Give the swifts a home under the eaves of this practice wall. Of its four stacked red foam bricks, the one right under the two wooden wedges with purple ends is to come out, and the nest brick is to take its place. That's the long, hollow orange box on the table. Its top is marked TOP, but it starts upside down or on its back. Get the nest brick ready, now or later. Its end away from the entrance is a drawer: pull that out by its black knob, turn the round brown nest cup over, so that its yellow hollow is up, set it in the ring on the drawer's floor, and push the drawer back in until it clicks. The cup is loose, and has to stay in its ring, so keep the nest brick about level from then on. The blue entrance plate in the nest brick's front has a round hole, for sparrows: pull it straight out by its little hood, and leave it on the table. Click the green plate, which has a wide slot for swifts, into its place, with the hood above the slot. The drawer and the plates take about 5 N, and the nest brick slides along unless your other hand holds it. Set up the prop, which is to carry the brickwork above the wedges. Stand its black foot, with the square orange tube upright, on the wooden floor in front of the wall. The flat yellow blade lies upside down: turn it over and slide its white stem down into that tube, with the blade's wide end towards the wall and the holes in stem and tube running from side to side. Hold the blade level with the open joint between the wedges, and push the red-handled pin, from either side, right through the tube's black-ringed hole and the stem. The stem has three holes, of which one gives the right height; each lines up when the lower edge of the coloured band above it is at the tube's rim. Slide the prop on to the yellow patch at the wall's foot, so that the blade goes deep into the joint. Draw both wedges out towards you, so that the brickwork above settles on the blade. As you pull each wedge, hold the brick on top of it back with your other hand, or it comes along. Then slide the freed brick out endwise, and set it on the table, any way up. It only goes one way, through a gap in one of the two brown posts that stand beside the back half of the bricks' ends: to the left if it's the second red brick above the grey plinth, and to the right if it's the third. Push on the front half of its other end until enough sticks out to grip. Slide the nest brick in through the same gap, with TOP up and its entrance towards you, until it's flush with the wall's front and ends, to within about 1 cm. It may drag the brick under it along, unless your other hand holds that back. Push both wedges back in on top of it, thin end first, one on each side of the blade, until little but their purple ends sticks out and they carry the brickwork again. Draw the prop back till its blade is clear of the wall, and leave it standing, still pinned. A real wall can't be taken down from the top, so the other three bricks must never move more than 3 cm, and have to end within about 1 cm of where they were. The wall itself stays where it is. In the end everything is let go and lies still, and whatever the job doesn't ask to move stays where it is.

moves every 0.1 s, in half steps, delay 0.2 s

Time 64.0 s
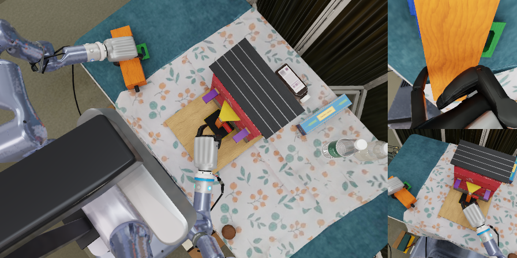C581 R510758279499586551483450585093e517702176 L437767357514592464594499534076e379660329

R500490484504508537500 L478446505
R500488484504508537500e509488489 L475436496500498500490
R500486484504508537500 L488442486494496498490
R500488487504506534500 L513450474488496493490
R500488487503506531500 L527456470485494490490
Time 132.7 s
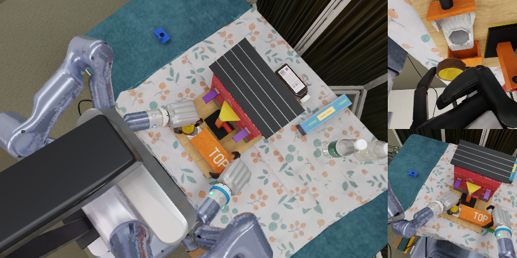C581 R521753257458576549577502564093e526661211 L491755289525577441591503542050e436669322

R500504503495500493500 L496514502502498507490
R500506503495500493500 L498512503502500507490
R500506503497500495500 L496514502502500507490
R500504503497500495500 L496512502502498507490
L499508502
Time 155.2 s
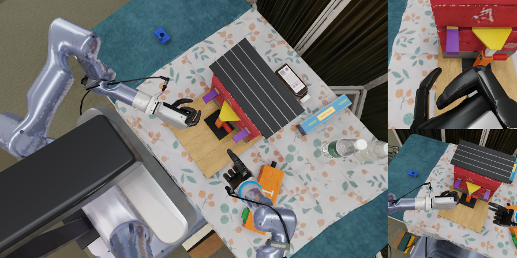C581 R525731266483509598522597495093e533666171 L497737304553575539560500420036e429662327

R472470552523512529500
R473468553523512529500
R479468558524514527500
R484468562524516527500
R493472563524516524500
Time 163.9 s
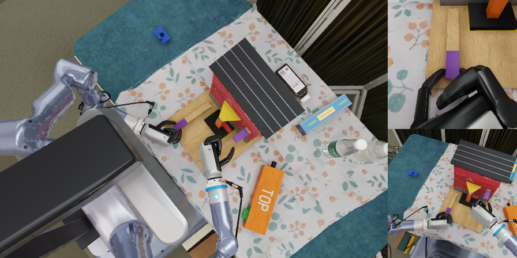C581 R522735272560567545436506576044e500706150 L481773293553576539559500420023e415698317

R500510490498508516500
R502512491498510516500
R501512493498508516500
R498504496498504509500
hold
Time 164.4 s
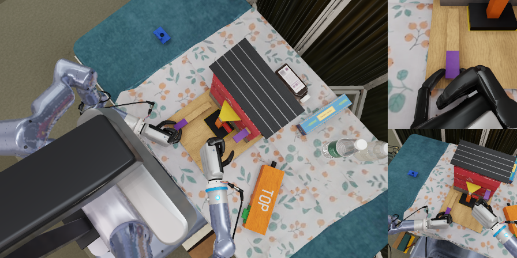C581 R523737271554575540440500580044e500705149 L481773293552576539560500420023e415698317

hold
hold
hold
L500500500499500502524
L500500500499500502524
L501500498500500500519
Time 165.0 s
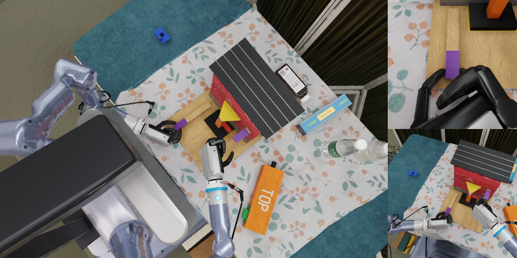C581 R523737270553576539441500581044e500704148 L480773293552576539560500420028e415698317

L502496497500500497506
L501496498
hold
hold
L501472498
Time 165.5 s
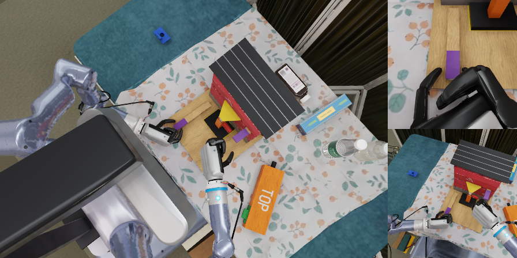C581 R523737270553576539441500581044e500704148 L481773293552576539560500420035e416697318

L501444498
L512438504508504496540
L518446507513510493540
L526456506520514491540
L532460505526516487527
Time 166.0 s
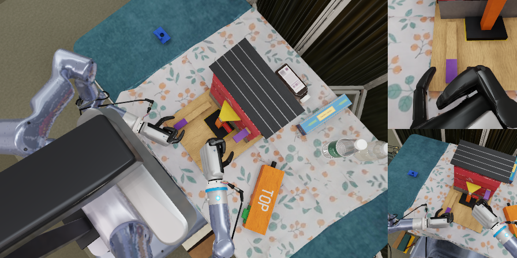C581 R523737270553576539441500581044e500704148 L482762293555573541557502418069e418690322

L533464503527518486514
L533462503527518486505
L535462505530518485500
L533462503530518485500
L533462503530518485500
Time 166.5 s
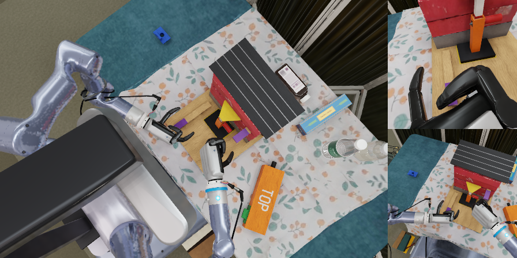C581 R523737270553576539441500581044e500704148 L490753294570554547545517412092e424683323

L533462503530518485500
L533462501530516485500
L533462501530516485500
L531462499528516487500
L530462501531518487500
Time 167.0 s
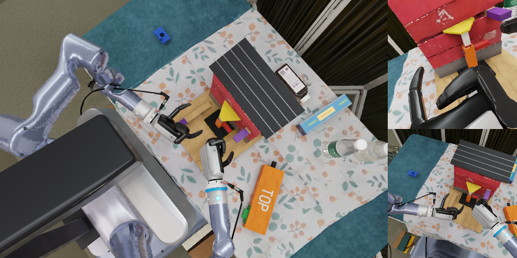C581 R523737270553576539441500581044e500704148 L498743294583531546535535413092e430675323

L530462501531516487500
L530462501531516487500
L530462498530516485500
L530462498530516485500
L530464498531514487500
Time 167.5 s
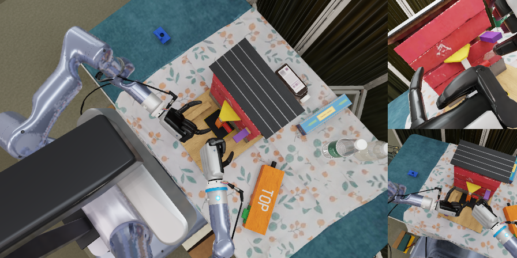C581 R523737270553576539441500581044e500704148 L506733294592508539529554421092e435666322

L528464497532514485500
L528466497531514487500
L527468498531514487500
L527468498532514485500
L527470496531514487500
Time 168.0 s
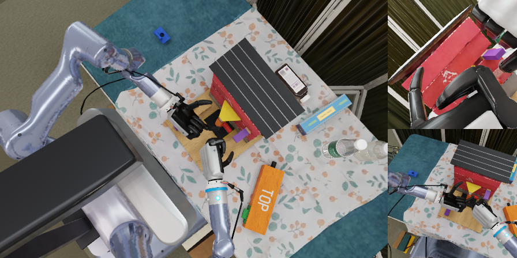C581 R523737270553576539441500581044e500704148 L513724293596487526527571435092e440657320

L528474497533514488500
L530476498534512486500
L527482498530510488500
L521488499523508490500
L517492501519506492500
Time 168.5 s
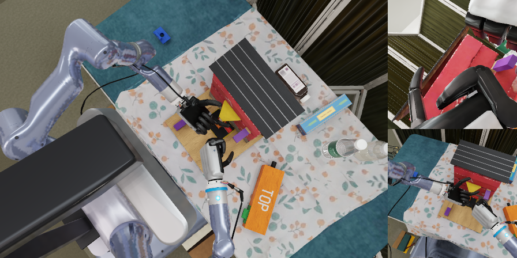C581 R523737270553576539441500581044e500704148 L520718292595471508530583453092e443650317

L512496502512504494500
L512496502512504494500
L514498501515504494500
L516500500518506494500
L516500500518506494500
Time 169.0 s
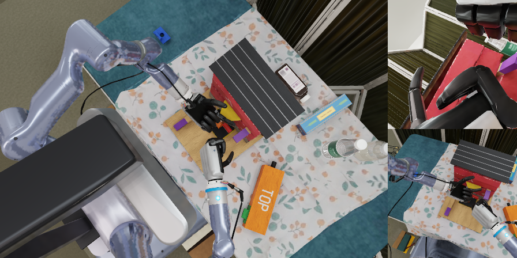C581 R523737270553576539441500581044e500704148 L523717291594465499533587463092e444648315

L508502499511502496500
hold
hold
hold
hold
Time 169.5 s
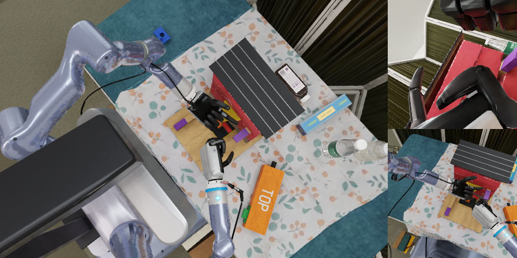C581 R523737270553576539441500581044e501704149 L525717291592462494535589470092e445648314

R517500511 L509500507
R529500521 L514500511
R528500520 L512502507
R519498518 L509504507
R519500515 L509504507
R518498512 L509502507
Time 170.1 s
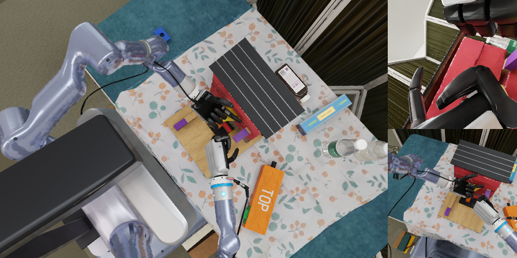C581 R527737274553576539441500581044e504704152 L528717293592462495535589470092e446649313

R514498511 L506504505
R511498512 L503502502
R512500510
R511500509
R511500509
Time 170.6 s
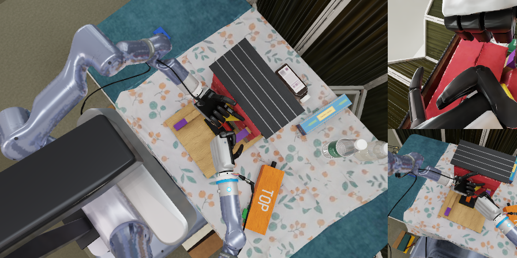C581 R531737276553576539441500581044e506705155 L530717295592462495535589470092e447651313

R506498505500500500460
R503498502500500500460
R502500501500500500482
R502500501500500500482
R500500500500500500482
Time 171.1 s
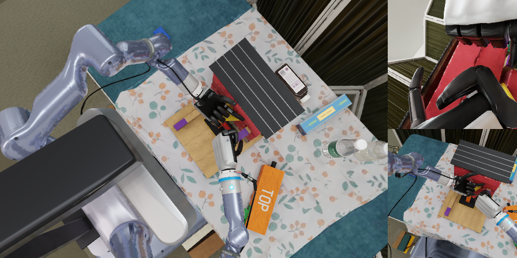C581 R532737278553576539441500581023e507704156 L529718295592462495535589470092e447651313

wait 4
R489500491
R477500481
R470500476
R472502478
R460502470
R447502460
R441502455
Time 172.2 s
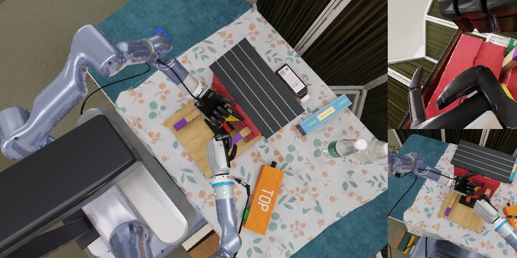C581 R525737272553576539441500581023e502704150 L529718295592462495535589470092e447651313

R444502455
R444502455
R444502455e429498461
R456502465e438500471 L479498488
R469500478 L458498476500498500500
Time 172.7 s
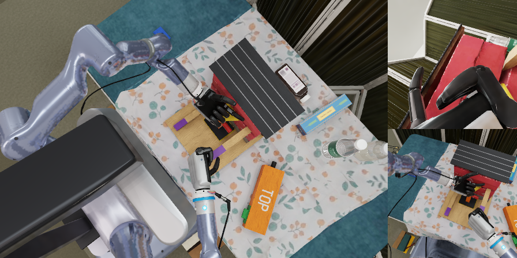C581 R510737261553575539441500581023e490704141 L529718295592462495535589470092e446649313

R486530489 L459494493502490501480
R495560493500498503490 L470488512504482501480
R503576493499498507490 L475488521506480499490
R502546497501498506490 L486492512502488501500
R500546500 L485498519503486502500
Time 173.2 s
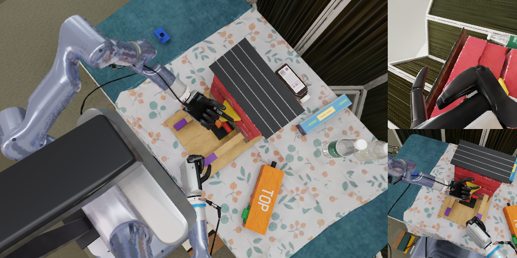C581 R507747258552576539440500580023e479707141 L520717293592462500537590476078e442643315

R502560501 L477500525509480502500
R502574497 L472502532507476503500
R500570500500502503490 L470514537507472508500
R499570502499502502490e502518530 L468526543507468511500
R498540503e513506513 L479520529503478510500
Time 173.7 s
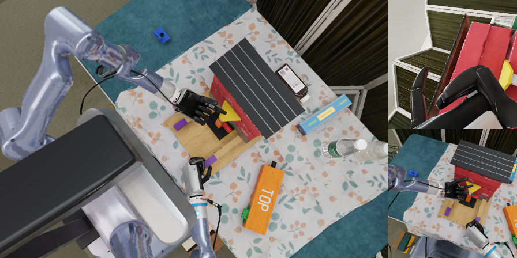C581 R508763257552576539440500580023e475712147 L514718299592463513538592489078e438638317

R495526503 L479528529501480511500
R498526503 L477540535506478515500
R500522500 L480536525502482514500
R500510503 L483536525500484516500
R499510504e520498501 L481546533501480518500
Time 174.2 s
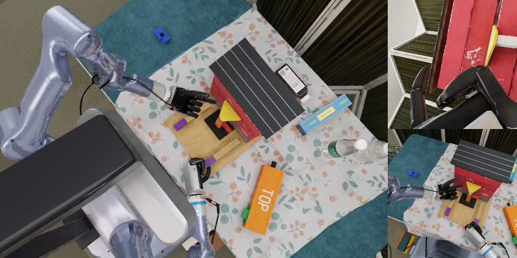C581 R508772257552577538440501580023e476715151 L508726308592473529529596499078e438637316

R499510502e524496496 L483540527500484516500
R497506500 L484538526500486516500
L484540533499486517500
L485540534499486517500
L493520518500494510500
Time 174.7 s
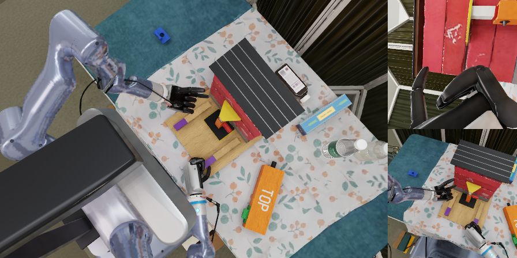C581 R508773257552576539440500580023e479715152 L504736316589486543514599502078e441638314

Re519492492 L497514513499496507500
Re522492492 L498516519498494509500
L499516520498494509500
L499512514498496506500
L497508513499496504500
